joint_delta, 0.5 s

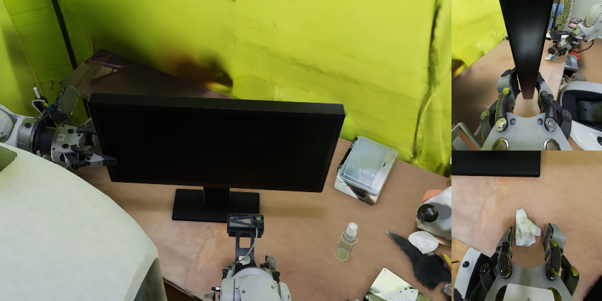R joints -93 -68 61 -99 -75 14 38, 365 -138 16, 61 18 -77, 30 -95 1, 66. L joints 36 -39 -4 -64 59 -38 48, 431 177 185, 28 -94 -19, -96 -28 -1, 31. Camera -44 -228 863, 62 22 -76, 33 -94 0

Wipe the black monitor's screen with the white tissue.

R503498497503501498501478 L500500500500500500500494
